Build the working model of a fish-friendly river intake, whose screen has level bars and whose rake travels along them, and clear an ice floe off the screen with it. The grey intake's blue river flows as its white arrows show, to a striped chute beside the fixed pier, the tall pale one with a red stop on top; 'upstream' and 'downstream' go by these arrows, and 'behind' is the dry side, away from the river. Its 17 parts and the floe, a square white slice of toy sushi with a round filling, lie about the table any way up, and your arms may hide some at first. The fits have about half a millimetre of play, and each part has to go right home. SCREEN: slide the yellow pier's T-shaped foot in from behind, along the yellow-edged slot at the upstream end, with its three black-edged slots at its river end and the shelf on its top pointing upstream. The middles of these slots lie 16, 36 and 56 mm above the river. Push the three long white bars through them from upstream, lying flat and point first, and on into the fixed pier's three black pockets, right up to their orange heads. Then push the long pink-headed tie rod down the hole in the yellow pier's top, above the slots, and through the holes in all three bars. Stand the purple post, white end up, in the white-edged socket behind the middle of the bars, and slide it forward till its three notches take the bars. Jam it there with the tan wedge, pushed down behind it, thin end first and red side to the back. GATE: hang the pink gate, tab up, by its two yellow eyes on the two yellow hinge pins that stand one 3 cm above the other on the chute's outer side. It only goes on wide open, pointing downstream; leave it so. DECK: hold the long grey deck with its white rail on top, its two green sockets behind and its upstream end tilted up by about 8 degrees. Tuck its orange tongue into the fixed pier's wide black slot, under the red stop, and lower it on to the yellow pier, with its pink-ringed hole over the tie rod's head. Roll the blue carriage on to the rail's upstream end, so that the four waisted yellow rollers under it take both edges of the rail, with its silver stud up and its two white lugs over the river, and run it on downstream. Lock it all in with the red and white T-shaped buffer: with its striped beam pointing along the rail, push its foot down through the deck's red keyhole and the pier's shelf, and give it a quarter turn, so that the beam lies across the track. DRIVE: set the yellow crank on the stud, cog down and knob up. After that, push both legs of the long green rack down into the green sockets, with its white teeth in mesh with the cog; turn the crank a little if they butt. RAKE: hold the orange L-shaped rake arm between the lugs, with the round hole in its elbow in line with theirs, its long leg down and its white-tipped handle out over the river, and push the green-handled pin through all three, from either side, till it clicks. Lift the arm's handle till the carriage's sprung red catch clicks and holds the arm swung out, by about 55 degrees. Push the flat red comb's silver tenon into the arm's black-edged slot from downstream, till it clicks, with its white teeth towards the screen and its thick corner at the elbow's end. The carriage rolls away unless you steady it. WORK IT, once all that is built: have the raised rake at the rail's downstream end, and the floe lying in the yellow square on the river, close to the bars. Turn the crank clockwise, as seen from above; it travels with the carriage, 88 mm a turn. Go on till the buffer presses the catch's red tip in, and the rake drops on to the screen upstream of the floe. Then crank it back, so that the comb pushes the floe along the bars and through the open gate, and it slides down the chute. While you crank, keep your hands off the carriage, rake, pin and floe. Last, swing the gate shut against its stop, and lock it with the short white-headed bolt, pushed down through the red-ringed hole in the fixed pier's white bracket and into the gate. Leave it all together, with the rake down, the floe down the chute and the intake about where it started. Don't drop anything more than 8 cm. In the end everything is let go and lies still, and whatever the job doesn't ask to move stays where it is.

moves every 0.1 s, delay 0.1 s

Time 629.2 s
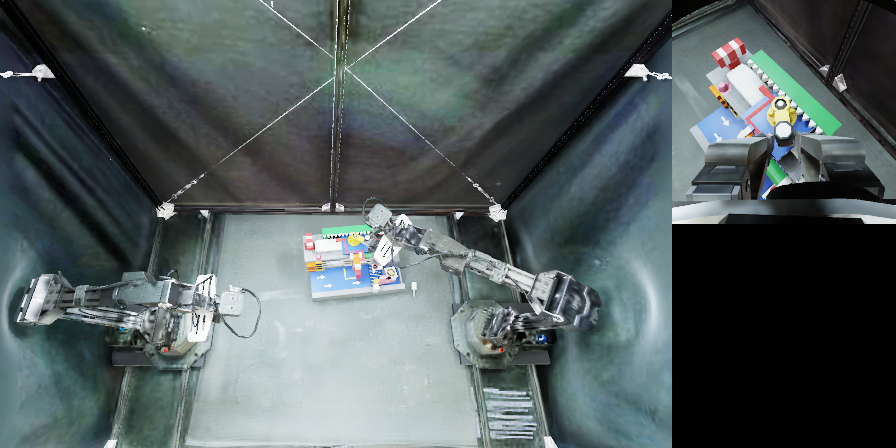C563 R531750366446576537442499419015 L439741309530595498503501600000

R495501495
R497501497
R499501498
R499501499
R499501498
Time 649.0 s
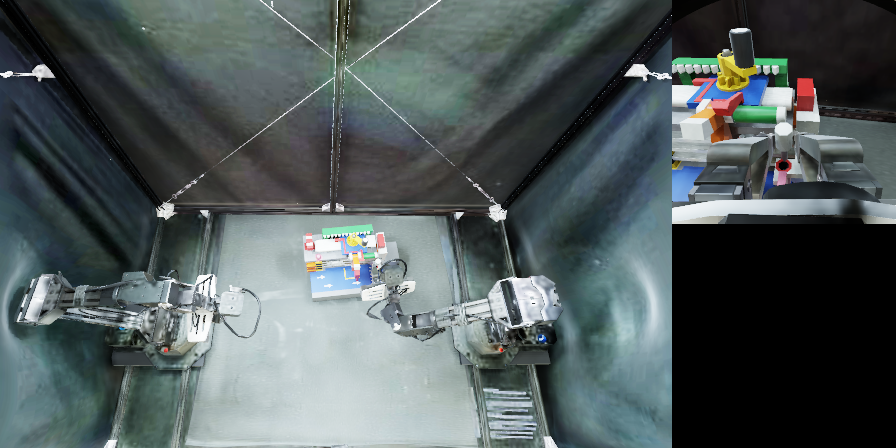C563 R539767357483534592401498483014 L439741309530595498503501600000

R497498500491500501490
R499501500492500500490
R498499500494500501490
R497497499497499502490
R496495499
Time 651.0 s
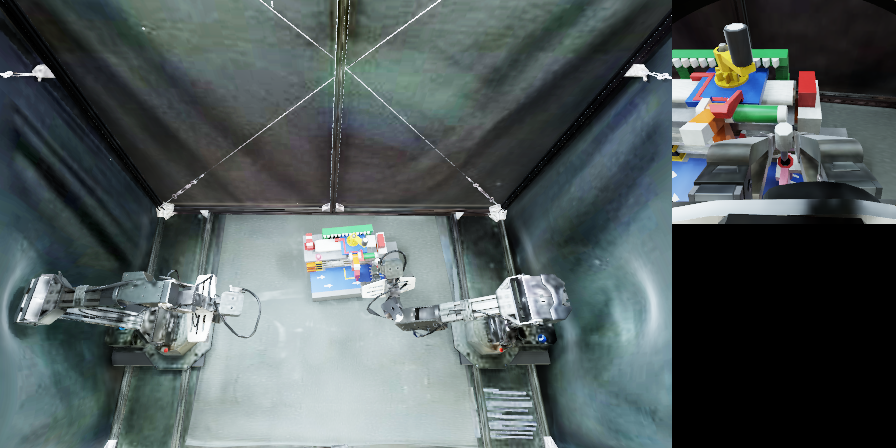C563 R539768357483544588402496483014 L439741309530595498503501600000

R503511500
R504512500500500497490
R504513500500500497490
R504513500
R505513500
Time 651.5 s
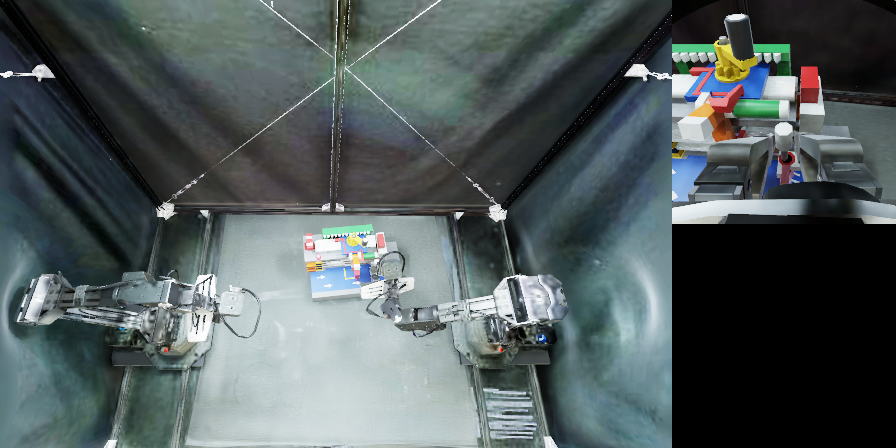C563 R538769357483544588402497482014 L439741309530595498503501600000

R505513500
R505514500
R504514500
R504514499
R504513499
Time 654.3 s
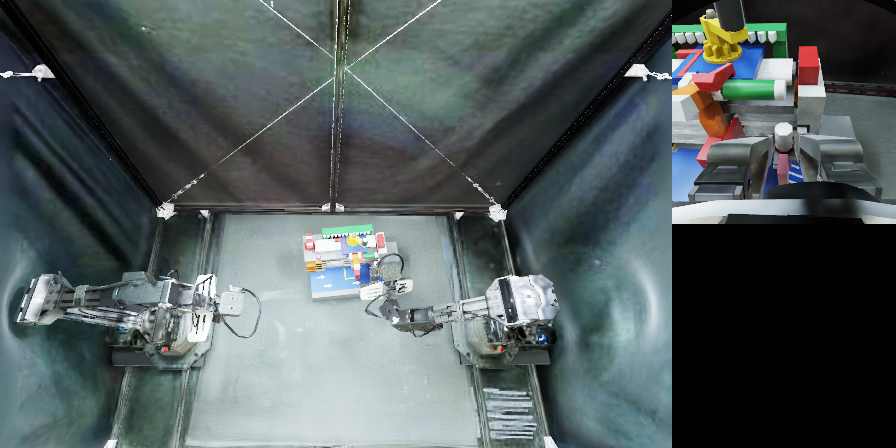C563 R539775357484545588401496484014 L439741309530595498503501600000

R500506500
R500506500
R501507500
R500506500
R500506500
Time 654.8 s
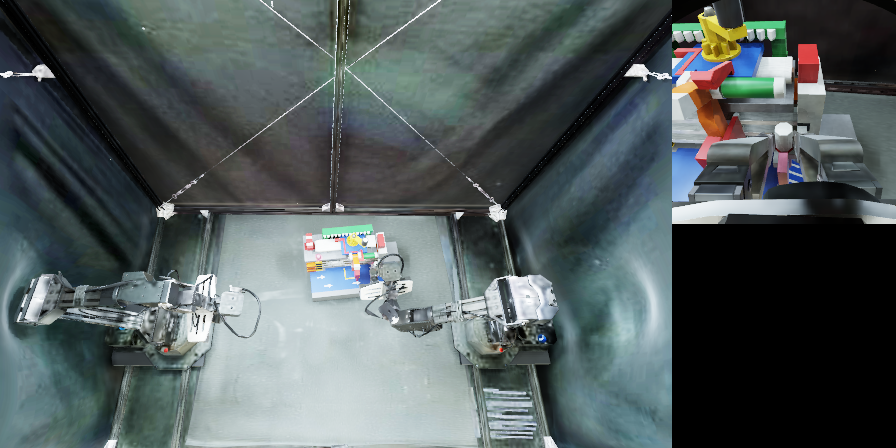C563 R539775357484545588401496484014 L439741309530595498503501600000

R500506500
R500507500
R500507500
R500500500500500500490
hold
R501500500
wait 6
R501501500
R501503499
R502504500
R503506500
R503506499
R503506500
R503507500
R503508500
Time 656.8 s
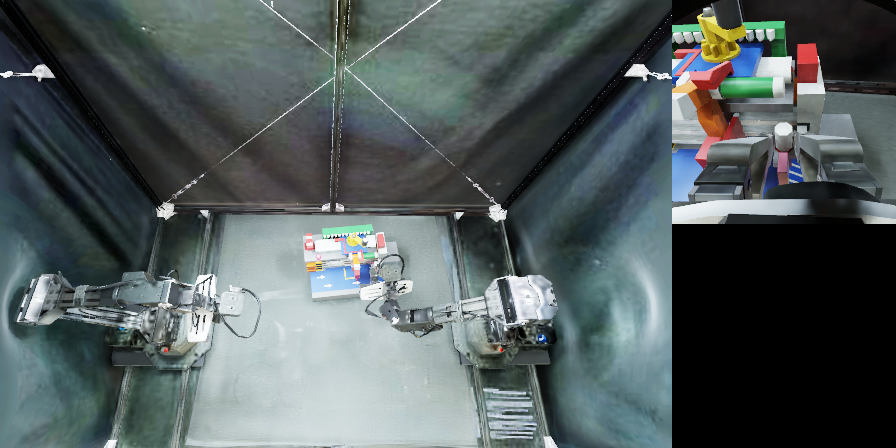C563 R539775357484545588401495484014 L439741309530595498503501600000

R503507500
R503507500
R503508500
R503508500
R504508500
R504509500
R503508500
R503508500
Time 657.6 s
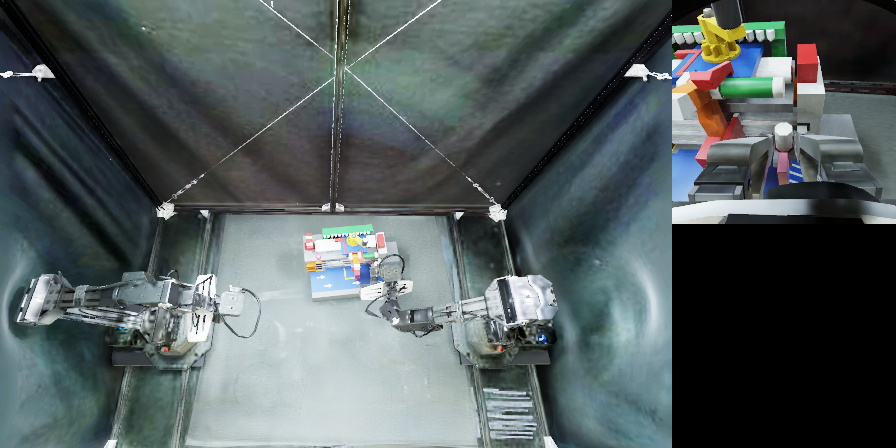C563 R539775357483544588401494484014 L439741309530595498503501600000

R503508500
R503509500
R503509500
R500500500500500500490
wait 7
R500501500500500500514
R500501500500500500510
R500500500500500500508
hold
hold
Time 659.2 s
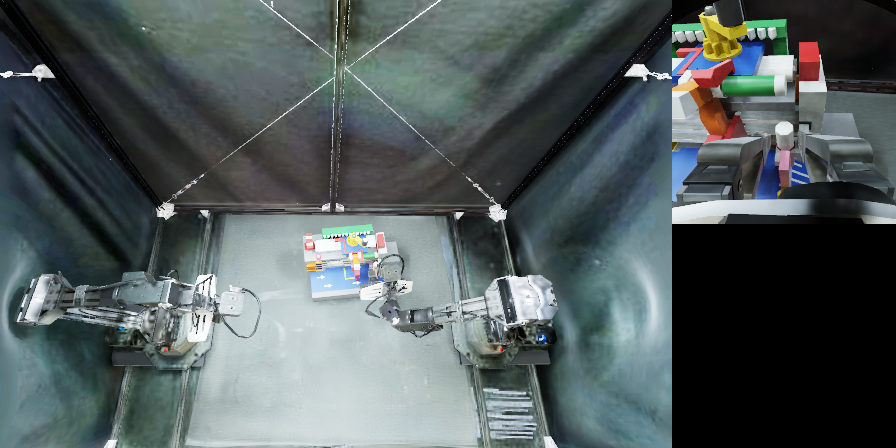C563 R539776357483545588402494484022 L439741309530595498503501600000

hold
R502493492
R504487483
R507484479499500498500
R509483479498500496500
R514484486495500491500
R517485491493499488500
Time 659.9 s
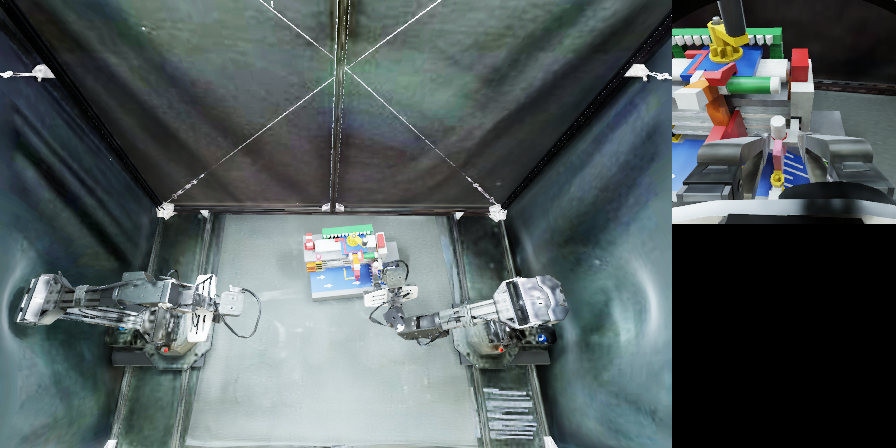C563 R542771351485546587401499484022 L439741309530595498503501600000

R523485491489497484500
R527485488486496481500
R530484482481491479500
R531484478478488479500
R529484472476483481500
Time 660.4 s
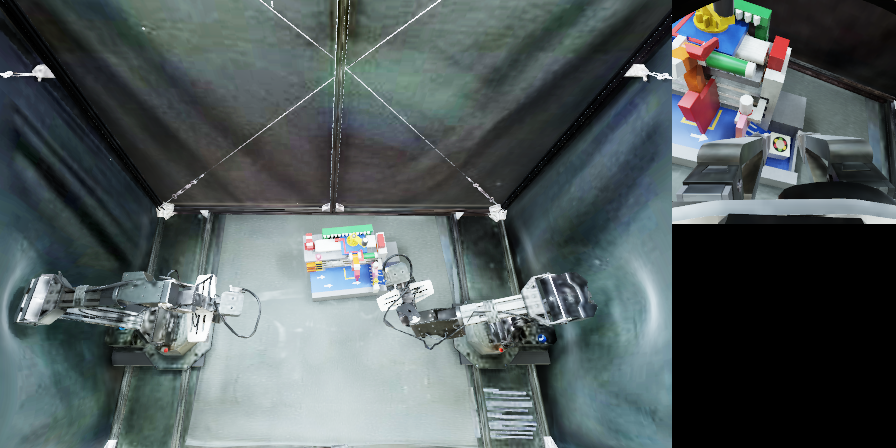C563 R554765345494565576408526471022 L439741309530595498503501600000

R526484469475480483500
R522484465475475487500
R519483463476473490500
R515481462478470494500
R513479461479469497500
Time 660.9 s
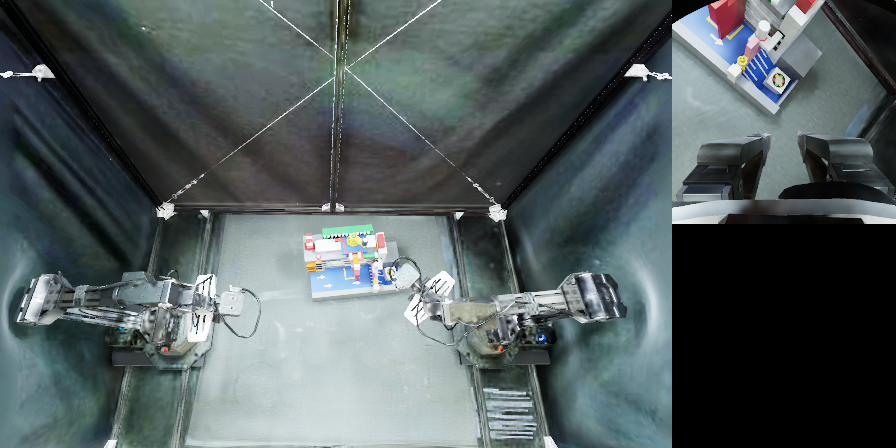C563 R567758330492588547436531430022 L439741309530595498503501600000

R511478461481467500500
R511477461482466502500
R509477464485468505500
R507477467487470506500
R504481474491477506500
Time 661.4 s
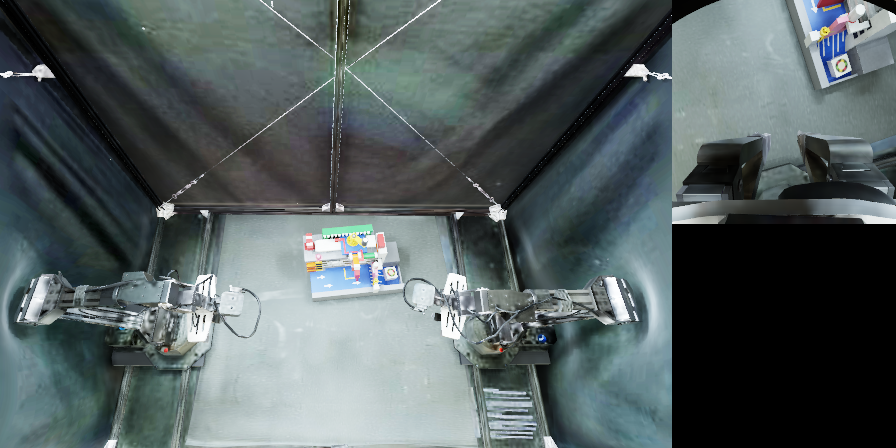C563 R574749315477596515482511402022 L439741309530595498503501600000

R502485480493483505500
R498491488495491503500
R496495494497497502500
R495497497
R495498498
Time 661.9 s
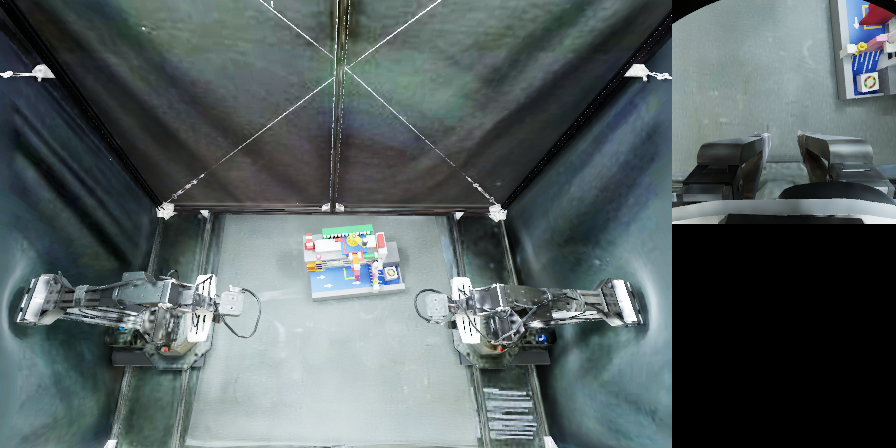C563 R577745309471596504500504400022 L439741309530595498503501600000

R494498498
R494498498
R495498499
R497500500
hold
hold
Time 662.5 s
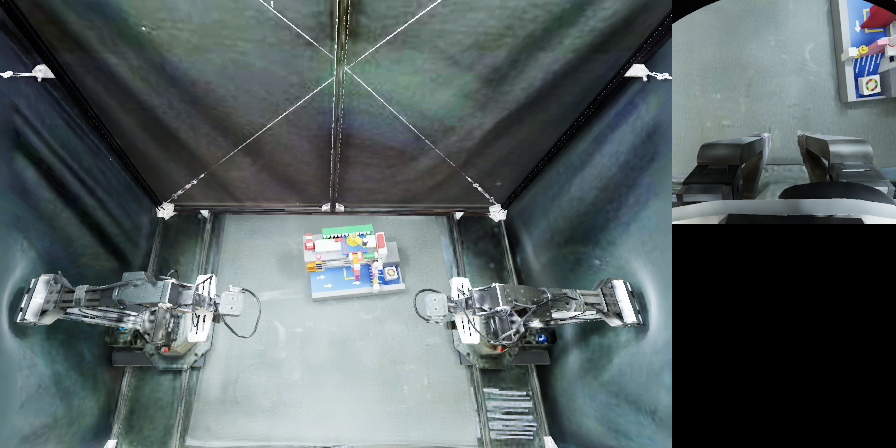C563 R576744309470595503500503400022 L439741309530595498503501600000

hold
hold
hold
hold
hold
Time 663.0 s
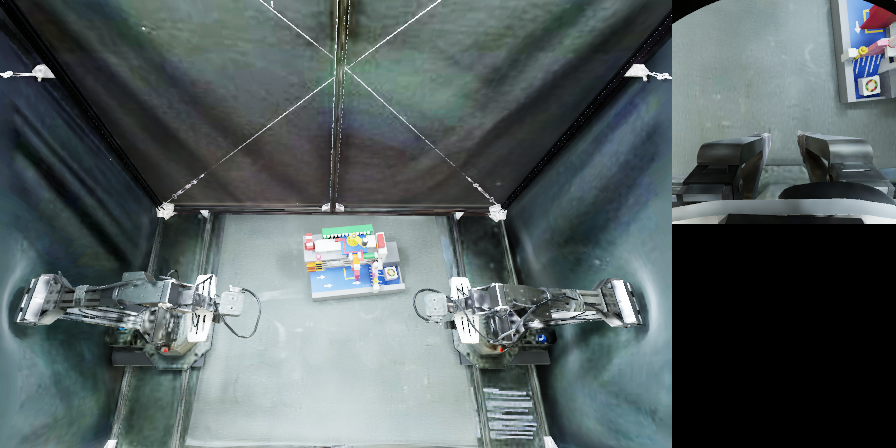C563 R576744309470595503500503400022 L439741309530595498503501600000

hold
hold
hold
hold
hold
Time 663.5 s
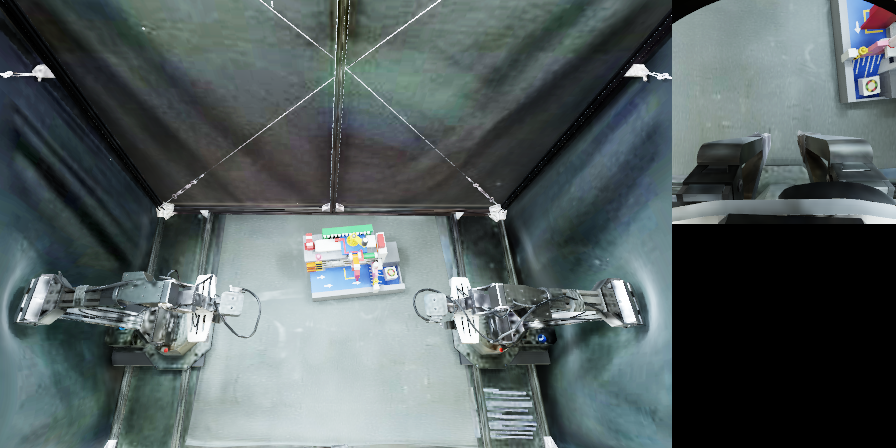C563 R576744309470595503500503400022 L439741309530595498503501600000

hold
hold
hold
hold
hold
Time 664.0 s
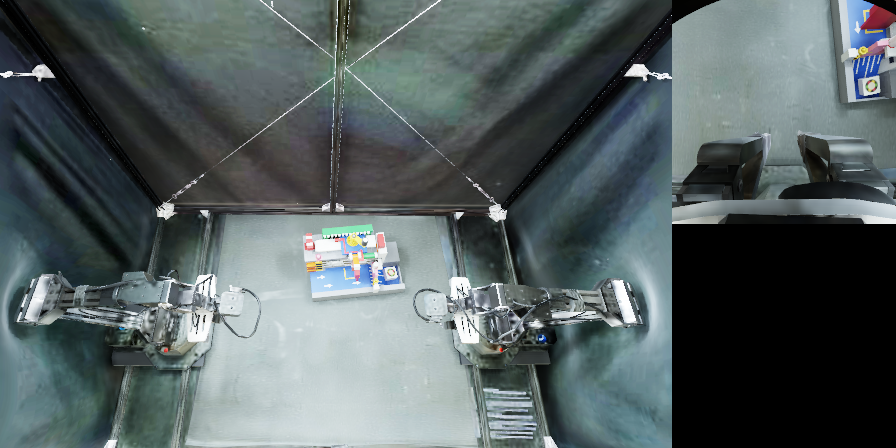C563 R576744309470595503500503400022 L439741309530595498503501600000

done
